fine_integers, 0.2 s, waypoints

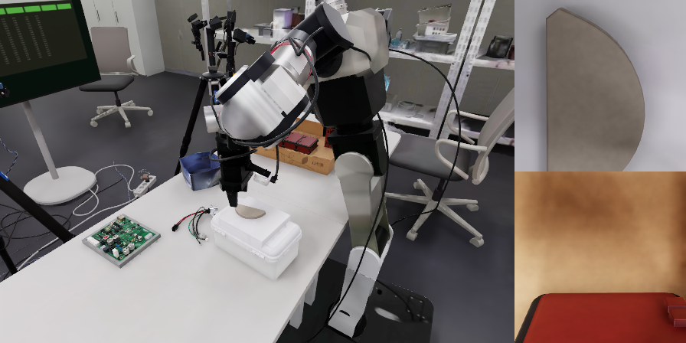R 122 -468 67, 0 0 -100, -100 -2 0, 82. L 118 332 202, -7 -2 -100, -24 97 0, 67. Camera -332 924 745, 46 -71 -53, -84 -54 0
12188,-46818,6650,-22441,21979,72,8239,11845,33235,20202,3791,-30508,111,6690

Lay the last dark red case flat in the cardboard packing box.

12224,-46884,7162,-22421,21953,68,8300,11839,33245,20191,3782,-30512,102,6710
